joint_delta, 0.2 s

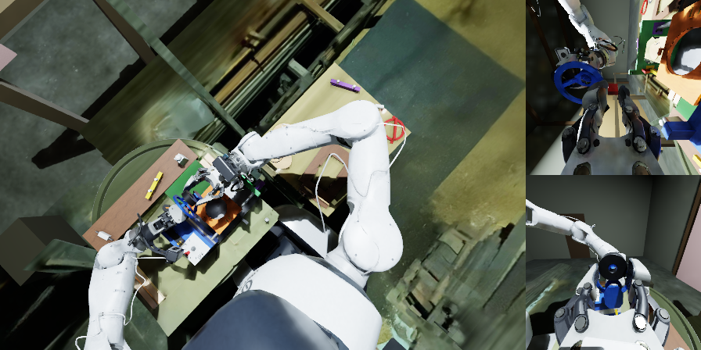R joints -6 -37 -22 -98 -33 -28 -54, 384 -32 404, 12 93 35, 99 -12 -1, 48. L joints 15 -55 12 -64 97 34 70, 393 31 292, -25 -97 0, 1 0 -100, 17. Camera 231 -151 1132, 7 -8 -99, -73 -68 0

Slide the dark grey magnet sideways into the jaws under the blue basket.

R496499499503496501497457 L500500500500500500500483
